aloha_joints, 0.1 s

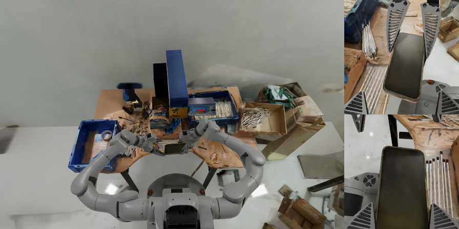R joints -9 -50 -64 -115 18 -53 69, 458 -30 154, -4 46 -89, 100 7 0, 81. L joints 41 71 26 -128 -40 53 -55, 444 102 197, 14 -62 -77, -97 -24 2, 109. Camera -131 34 1445, 56 -1 -83, -2 -100 0
[0.717, 1.234, 0.454, -2.228, -0.690, 0.927, -0.951, 0.91, -0.157, -0.879, -1.125, -2.004, 0.309, -0.917, 1.198, 0.68]

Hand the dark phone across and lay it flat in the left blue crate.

[0.667, 1.201, 0.498, -2.217, -0.655, 0.923, -0.982, 0.92, -0.086, -0.879, -1.204, -1.981, 0.382, -0.871, 1.151, 0.62]
